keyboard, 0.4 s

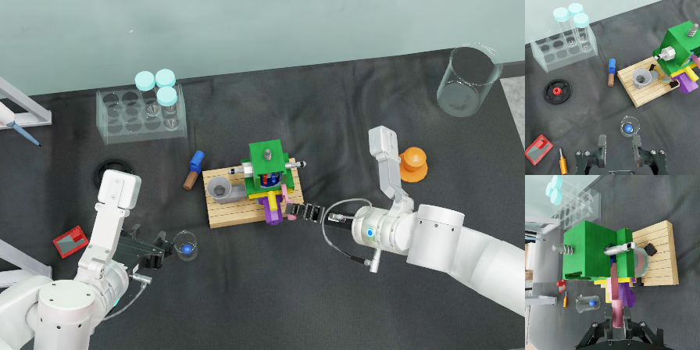R 55 966 411, -68 60 42, 69 72 10, 12. L -172 909 344, 20 71 68, 96 0 -28, 32. Camera 1083, 0 90 44, 100 0 0

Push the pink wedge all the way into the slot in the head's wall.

R> r1 w3 x3
